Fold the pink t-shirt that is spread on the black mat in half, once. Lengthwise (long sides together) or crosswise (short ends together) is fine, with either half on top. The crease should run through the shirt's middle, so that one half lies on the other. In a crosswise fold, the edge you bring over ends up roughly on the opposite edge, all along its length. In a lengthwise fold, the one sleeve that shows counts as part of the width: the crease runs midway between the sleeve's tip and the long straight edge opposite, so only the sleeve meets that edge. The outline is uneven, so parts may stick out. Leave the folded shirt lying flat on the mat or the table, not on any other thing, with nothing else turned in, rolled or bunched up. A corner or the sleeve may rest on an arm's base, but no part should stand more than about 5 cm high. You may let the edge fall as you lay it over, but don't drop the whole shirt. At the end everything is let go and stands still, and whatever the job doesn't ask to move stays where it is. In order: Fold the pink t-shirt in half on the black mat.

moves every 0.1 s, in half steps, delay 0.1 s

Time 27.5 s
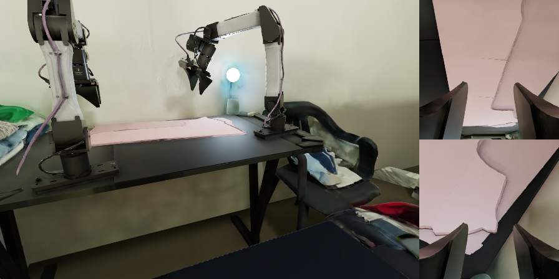C520 R482538510458589482426478563051 L387545466500600500467500594051

R504490499 L501502492
R503490499
R501490498
R499494497
hold
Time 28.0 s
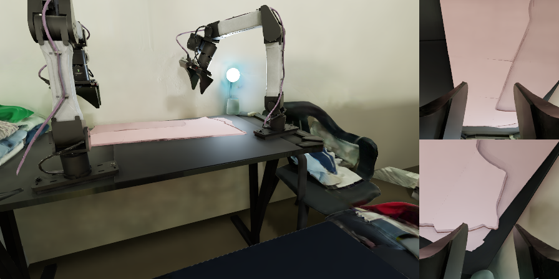C520 R483536510458589484427477564051 L388545465500600499467501595051

hold
hold
hold
hold
hold
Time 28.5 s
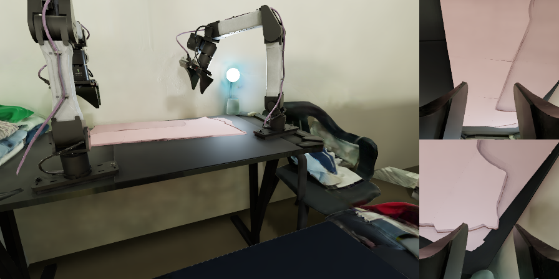C520 R483537510458589484427477564051 L387545465500600499467502594051

hold
hold
hold
hold
hold
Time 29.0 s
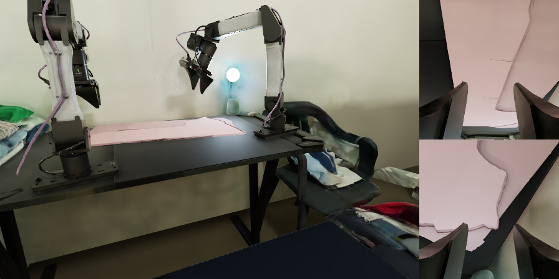C520 R483537510458589484427477564051 L387545465500600498467502594051

hold
hold
hold
hold
hold
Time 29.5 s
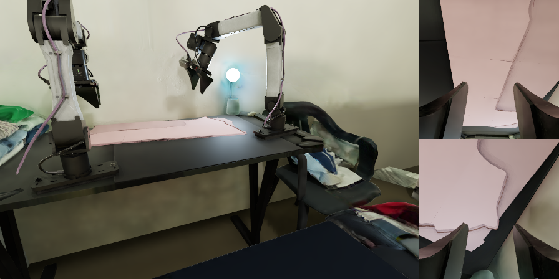C520 R483537510458589484427477564051 L387545465500600498467502594051

done
